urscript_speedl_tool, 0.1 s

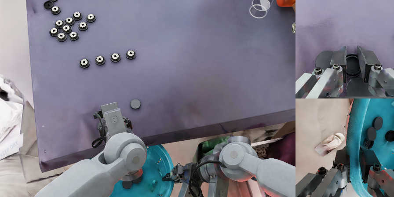R 57 1107 252, -58 81 4, -80 -58 16, 14. L -109 1018 420, -19 76 62, 95 0 30, 19. Camera 1025, 0 90 43, 100 0 0

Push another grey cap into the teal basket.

speedl(in_tool([0.000, 0.000, 0.000, 0.00, 0.00, 0.00]), a=5) # right
rq_move(255) # right
speedl(in_tool([-0.111, 0.018, -0.088, 0.00, 0.00, 0.00]), a=5) # left
rq_move(206) # left
